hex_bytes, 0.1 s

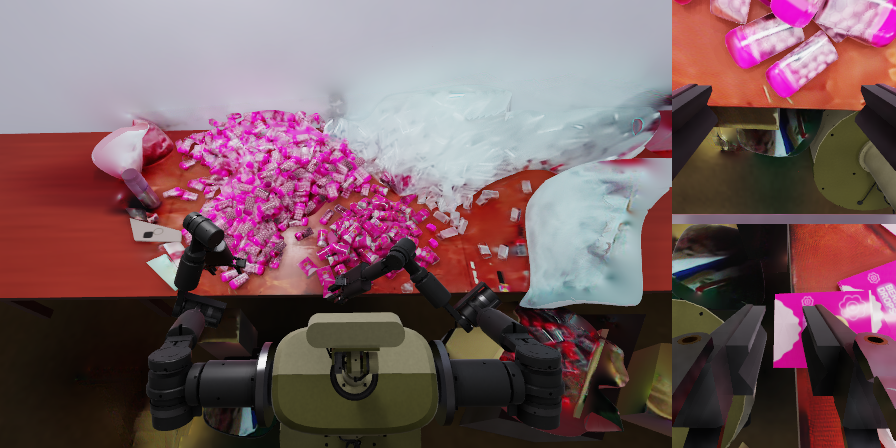R -43 1245 473, -58 81 1, 4 1 100, 23. L -410 1166 526, 0 100 1, 100 0 4, 78. Camera 1269, -2 85 53, 100 2 0

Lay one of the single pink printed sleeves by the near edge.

800800800800800800B6D800800800800800800000
